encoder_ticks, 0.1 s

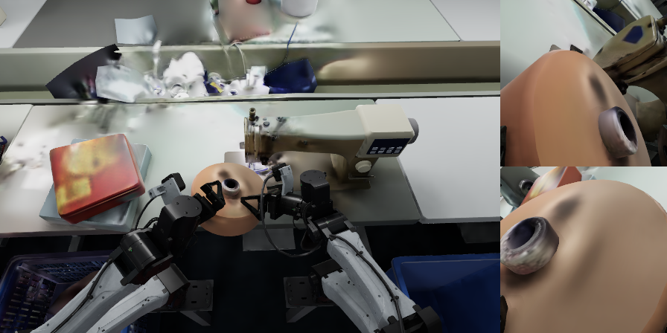R joints 18 44 26 -9 -40 20, 217 -25 194, 45 82 -35, 59 -57 -58, 98. L joints -48 29 41 -43 -29 -62, 197 111 246, 86 -24 -45, 13 -75 64, 98. Camera -147 8 881, 56 -2 -83, -3 -100 1
2251,2554,2344,1947,1594,2274,98,1506,2377,2514,1556,1724,1338,98

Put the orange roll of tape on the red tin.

2320,2655,2442,2024,1536,2280,98,1662,2345,2533,1557,1890,1415,98
